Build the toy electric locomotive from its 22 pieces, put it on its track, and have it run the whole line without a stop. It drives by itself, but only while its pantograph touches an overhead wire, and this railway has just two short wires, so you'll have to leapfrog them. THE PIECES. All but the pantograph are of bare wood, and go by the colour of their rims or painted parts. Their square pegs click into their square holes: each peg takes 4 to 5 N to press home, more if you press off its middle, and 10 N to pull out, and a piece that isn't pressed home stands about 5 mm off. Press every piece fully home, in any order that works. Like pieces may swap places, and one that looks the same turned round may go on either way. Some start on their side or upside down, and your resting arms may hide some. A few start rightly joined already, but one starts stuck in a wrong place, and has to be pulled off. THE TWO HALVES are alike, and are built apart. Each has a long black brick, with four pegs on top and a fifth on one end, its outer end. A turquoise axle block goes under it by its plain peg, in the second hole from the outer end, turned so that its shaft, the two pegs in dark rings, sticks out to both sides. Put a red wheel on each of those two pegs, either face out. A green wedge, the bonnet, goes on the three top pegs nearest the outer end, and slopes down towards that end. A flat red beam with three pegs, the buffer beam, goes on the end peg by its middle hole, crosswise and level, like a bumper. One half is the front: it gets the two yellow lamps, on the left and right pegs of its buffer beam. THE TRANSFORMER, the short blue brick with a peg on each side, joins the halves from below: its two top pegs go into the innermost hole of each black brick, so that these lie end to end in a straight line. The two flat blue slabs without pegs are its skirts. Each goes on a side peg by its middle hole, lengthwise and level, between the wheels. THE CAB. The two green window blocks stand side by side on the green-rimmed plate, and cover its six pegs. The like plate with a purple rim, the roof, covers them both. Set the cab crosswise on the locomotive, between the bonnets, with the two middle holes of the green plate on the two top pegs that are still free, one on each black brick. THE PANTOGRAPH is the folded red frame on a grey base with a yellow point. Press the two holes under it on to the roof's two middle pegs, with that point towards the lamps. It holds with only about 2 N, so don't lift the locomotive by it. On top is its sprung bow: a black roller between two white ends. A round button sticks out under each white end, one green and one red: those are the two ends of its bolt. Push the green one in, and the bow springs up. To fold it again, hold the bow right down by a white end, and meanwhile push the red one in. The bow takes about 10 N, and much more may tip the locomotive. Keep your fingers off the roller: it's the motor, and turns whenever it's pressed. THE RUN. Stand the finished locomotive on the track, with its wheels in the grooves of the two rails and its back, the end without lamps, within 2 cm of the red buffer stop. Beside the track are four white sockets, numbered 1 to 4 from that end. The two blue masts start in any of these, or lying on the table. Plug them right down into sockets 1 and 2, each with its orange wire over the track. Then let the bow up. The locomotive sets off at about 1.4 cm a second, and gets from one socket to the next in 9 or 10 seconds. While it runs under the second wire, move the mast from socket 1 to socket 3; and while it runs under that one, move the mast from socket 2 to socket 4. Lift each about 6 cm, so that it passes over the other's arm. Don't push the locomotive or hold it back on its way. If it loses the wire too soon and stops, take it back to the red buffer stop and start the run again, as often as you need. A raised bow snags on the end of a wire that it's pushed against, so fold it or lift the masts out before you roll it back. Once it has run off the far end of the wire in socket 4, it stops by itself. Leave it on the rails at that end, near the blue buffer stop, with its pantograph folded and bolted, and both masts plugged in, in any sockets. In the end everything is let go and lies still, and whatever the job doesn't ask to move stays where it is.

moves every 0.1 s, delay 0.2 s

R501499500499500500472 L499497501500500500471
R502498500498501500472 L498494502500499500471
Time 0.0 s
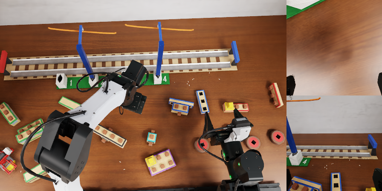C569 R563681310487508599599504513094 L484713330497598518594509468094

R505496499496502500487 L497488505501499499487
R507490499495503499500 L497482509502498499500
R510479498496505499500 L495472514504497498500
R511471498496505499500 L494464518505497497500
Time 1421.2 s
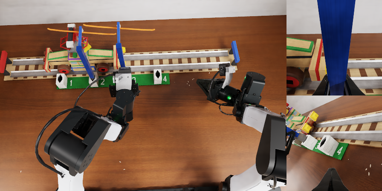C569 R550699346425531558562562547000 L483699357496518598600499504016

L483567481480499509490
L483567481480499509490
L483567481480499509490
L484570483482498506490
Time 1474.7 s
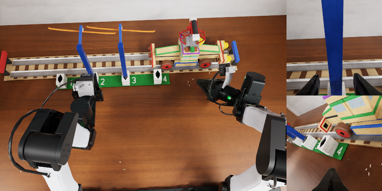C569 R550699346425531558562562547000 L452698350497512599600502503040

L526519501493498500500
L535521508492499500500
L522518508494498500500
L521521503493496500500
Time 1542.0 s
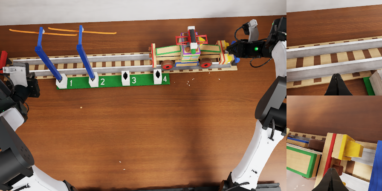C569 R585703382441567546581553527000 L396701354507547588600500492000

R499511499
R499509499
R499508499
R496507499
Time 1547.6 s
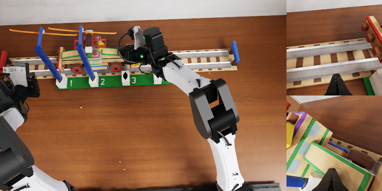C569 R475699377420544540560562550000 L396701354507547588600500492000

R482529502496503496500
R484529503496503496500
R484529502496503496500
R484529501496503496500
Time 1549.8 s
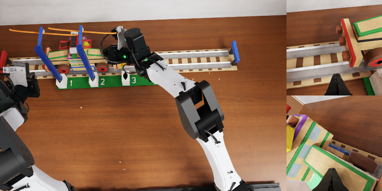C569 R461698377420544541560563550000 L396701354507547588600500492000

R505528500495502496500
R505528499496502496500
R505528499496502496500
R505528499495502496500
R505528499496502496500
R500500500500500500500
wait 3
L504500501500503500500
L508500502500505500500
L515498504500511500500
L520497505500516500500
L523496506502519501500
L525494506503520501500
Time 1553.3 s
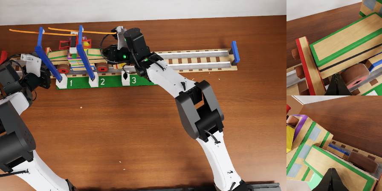C569 R461698377420544541560563550000 L410704366533546582593500463000

L460503497499484500500
L460504497498484500500
R500497500 L462504496498484500500
R500495500 L464503497498485500500
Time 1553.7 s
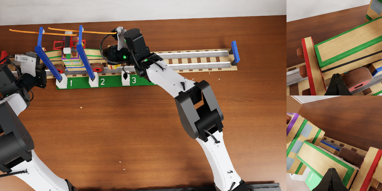C569 R461700377421545541561563549000 L403704366525545586596500472000

R502493500 L465505496499485499500
R505492500 L464508494499485499500
R512490501 L464508494499485499500
R518489501 L464507493498485499500
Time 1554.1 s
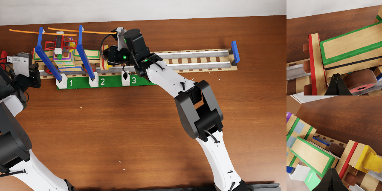C569 R461700377421545541561563549000 L395705366515546588599501483000

R525486500 L465505494498487499500
R534477503503499502500 L465503496499489499500
R541466505505498503500 L465501496499491499500
R544457506507497504500 L467501495499493499500
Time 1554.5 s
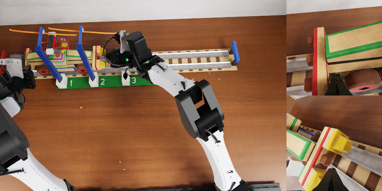C569 R466706376422549540563563545000 L387706365505546589600500494000

R536456504508497504500 L473501495499495500500
R536459502507496503500 L477501496500497500500
R537464500506495503500 L481502496
R541466500505495502500 L482502496
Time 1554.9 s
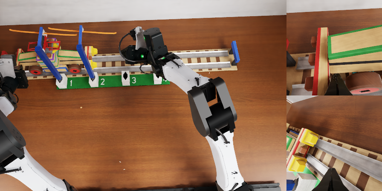C569 R479703379423549542564563544000 L379706365501546589600500499000

R534467500506495502500 L485502496
R535466498507495503500 L486501496
R535465494507495503500 L487502496
R541465494506495503500 L487501496
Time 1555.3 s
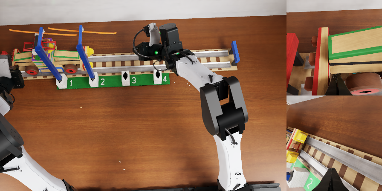C569 R492701381423549541564563543000 L376706365500546589600500500000

R534466496507496503500 L486501496
R535468493508496504500 L485501495
R535471487507496504500 L486501495
R540472485507497504500 L487501495
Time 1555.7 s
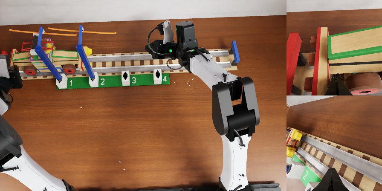C569 R504699381423549542564564543000 L374706365501546589600499499000

R533470489508497504500 L489501496
R532472486509498504500 L490501496
R531476480510498504500 L490501496
R536480476509498504500 L489501496
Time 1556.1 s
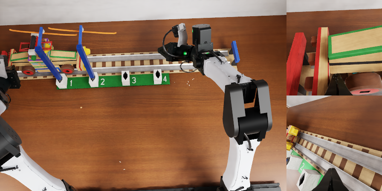C569 R516698379423548543564565542000 L372706365501546589600499500000

R530480481508498504500 L490501496
R528480479509498504500 L491502496
R527482473510499504500 L492502496
R530484468509499504500 L491502496
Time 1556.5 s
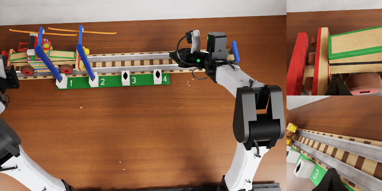C569 R527699373424545546564565542000 L372706365501546589600500500000

R525483475508499503500 L491501495
R523484474509499503500 L491501495
R523485470510499503500 L491501495
R525488465509500503500 L491501495
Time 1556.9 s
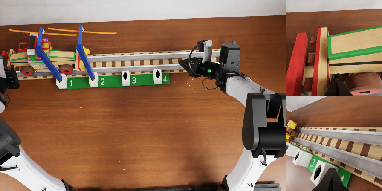C569 R537701366424542550564565542000 L372706365501546589600499499000

R521487471508499503500 L491501495
R516487474508498502500 L491501495
R512486477508498502500 L491501495
R510485478509498502500 L492501496
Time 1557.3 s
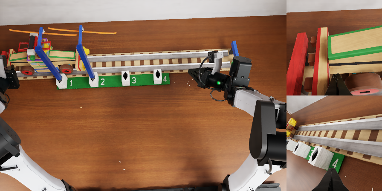C569 R545703357426539554564565541000 L372706365501546589600499499000

R508485480508498502500 L494501497
R507485483507498501500
R506485485507498501500
R504485488508498501500
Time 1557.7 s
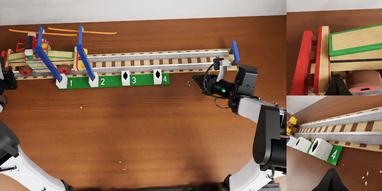C569 R548703351426537556564565541000 L370706364500546589600500500000

R503485488508498501500
R503486488507498501500
R504486487506498501500
R504485489507498501500
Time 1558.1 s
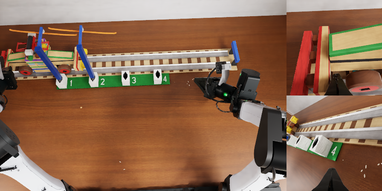C569 R550704349426536557564565542000 L370706364500546589600500500000

R502485491507497501500
R500485493507497501500
R500485494506497500500
R500485495506497500500
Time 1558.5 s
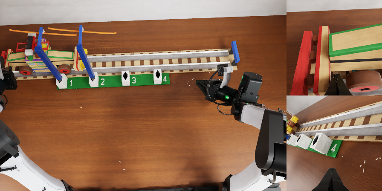C569 R551704347427535558564565542000 L370706364500546589600500500000

R500485495506497500500
R500485495506497501500
R500485495506497501500
R500485495506498501500
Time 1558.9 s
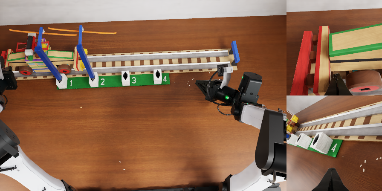C569 R551704347426535558564564542000 L370706364500546589600500500000

R500485496506498500500
R500486495505498501500
R500486495505498501500
R500486495505498501500
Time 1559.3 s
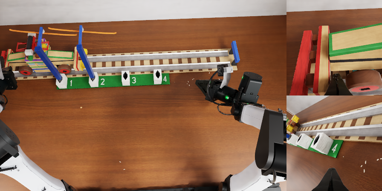C569 R550704347426535558564564543000 L370706364500546589600500500000

R500486495505498501500
R500486495505498501500 L502499499
R500486495505498501500 L504498497
R500488497505498500500 L506495492
R500492498503498500500 L508493487
R500497498 L508489480
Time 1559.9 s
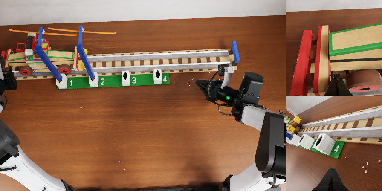C569 R550701346426533558563563545000 L370707364500546589600500500000

R500499498 L507478476
R500499499 L509467477504502502500
L512463479505504502500
L520466486507507501500
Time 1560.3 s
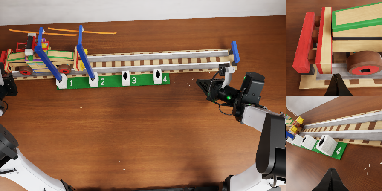C569 R550700346425532558563563546000 L369709357498550587600498503000

L527469492508509500500
L535468496511512499500
L539464497513514499500
L547458494516517498500
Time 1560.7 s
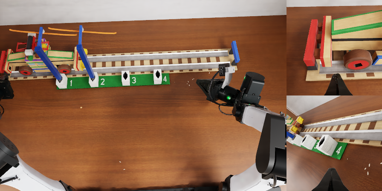C569 R550700346425532558562563546000 L370703353499546589600499502000

L554455492517519497500
L557456489516521496500
L557459487515521495500
L553465487513519495500
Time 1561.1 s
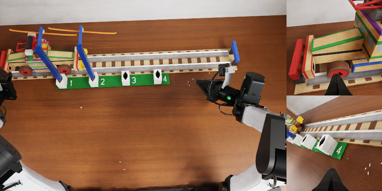C569 R550700346425532558562562547000 L379694351509534594599501490000

L549470487511518495500
L543478494508515496500
L538482501506513497500
L533487507503510497500
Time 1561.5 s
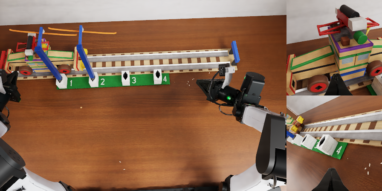C569 R550700346425532558562562547000 L388687348522522595597502477000

L529490509502508497500
L524491509502506498500
L519491509502505498500
L515493508502504498500
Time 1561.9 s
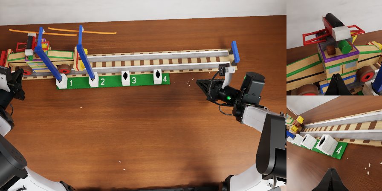C569 R550700346425532558562562547000 L394685350528519594596501471000

L513494509502503499500
L513495510501503499500
L514495511501503499500
L513494510501503499500
